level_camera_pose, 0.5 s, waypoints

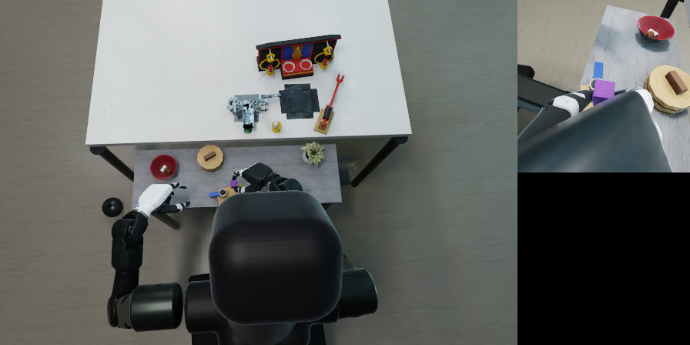R -83 1151 320, -80 59 -12, -23 -11 97, 20, tips -32 64 206, -24 102 200, -28 70 135, -50 80 129, -71 91 124. L -236 1116 275, 71 65 27, -26 -11 96, 43, tips 10 51 215, 6 113 210, 19 64 148, 41 72 143, 64 83 142. Camera 1188, 0 95 30, 100 0 0
R479788330420559488477489597020t500500500i500500500m500500500r500500500l500500500 L441779319571565527474489596043t500500500i500500500m500500500r500500500l500500500

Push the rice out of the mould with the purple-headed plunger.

R480789330420559487477489597000 L441779319571565527474489596050i500499500
